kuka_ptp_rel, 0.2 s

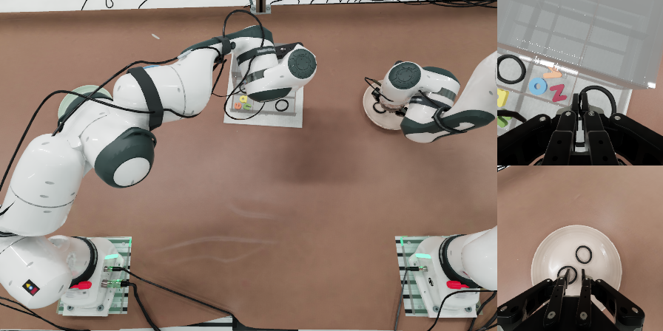R joints 16 18 -4 -138 -57 160 109, 507 -436 34, 28 -27 -92, -69 -73 1, 28. L joints -41 53 -15 -69 43 126 -86, 561 -59 97, 42 8 -90, 20 -98 1, 6. Camera -44 20 1046, 32 3 -95, 0 -100 -3

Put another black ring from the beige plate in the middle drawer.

R: PTP_REL {A1 -0.02, A2 -0.15, A3 -0.25, A4 -0.27, A5 -0.30, A6 0.18, A7 0.56}
R: GRIP(28.4)
L: PTP_REL {A1 -0.23, A2 0.96, A3 -0.01, A4 1.46, A5 0.08, A6 -0.59, A7 0.63}
L: GRIP(0.1)
